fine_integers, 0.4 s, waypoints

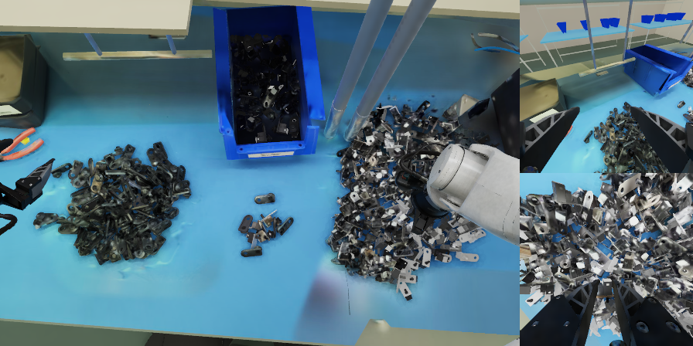R 358 -336 79, 0 -1 -100, 91 -42 1, 22. L 361 413 273, 77 -28 -58, -36 -93 -3, 82. Camera 149 -11 974, 29 2 -96, 7 -100 0
35812,-33644,7872,26355,16939,-31,2172,36112,41342,27253,26175,-5128,13653,8240

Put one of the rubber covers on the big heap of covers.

35879,-33646,7652,26344,16955,-21,3718,36112,41342,27253,26175,-5128,13653,8240
